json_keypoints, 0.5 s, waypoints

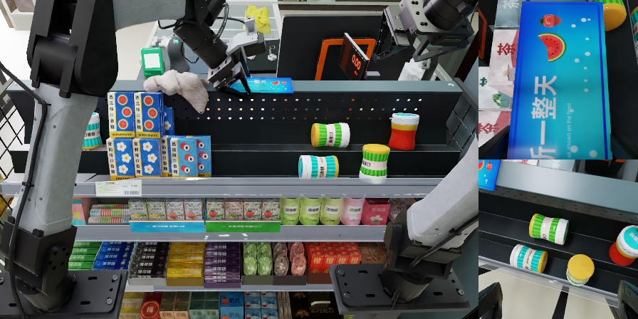R 276 -292 283, 40 22 -89, 22 -97 -14, 81. L 404 -44 141, -2 -66 -75, -100 3 1, 61. Camera -244 -3 551, 71 -3 -70, -3 -100 1
{"right": {"points": [227.9, -317.6, 389.6, 265.0, -243.0, 289.7, 286.9, -340.1, 275.9]}, "left": {"points": [406.7, 35.7, 230.5, 363.6, -42.6, 140.9, 444.4, -44.7, 140.2]}}

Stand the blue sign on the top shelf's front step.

{"right": {"points": [249.5, -297.1, 354.3, 258.6, -204.6, 270.7, 298.5, -256.9, 246.5]}, "left": {"points": [405.4, 35.3, 242.6, 368.3, -43.2, 152.9, 437.3, -45.6, 152.9]}}
